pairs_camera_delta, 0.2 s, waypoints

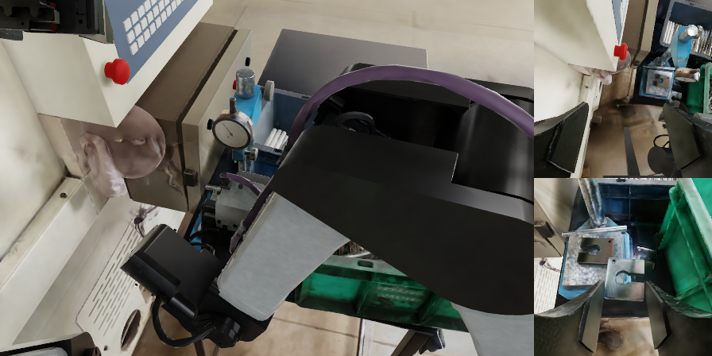R -26 82 602, 23 -49 84, 97 22 -14, 47. L -198 -143 386, 5 -20 98, 100 6 -4, 87. Camera 617, 3 -68 -73

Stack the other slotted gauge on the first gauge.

R: position x=-33 y=-38 z=+51 rotation rx=+1.8 ry=-2.4 rz=-1.1 grip=-44 | L: position x=+0 y=+0 z=+0 rotation rx=+0.1 ry=+0.0 rz=+0.0
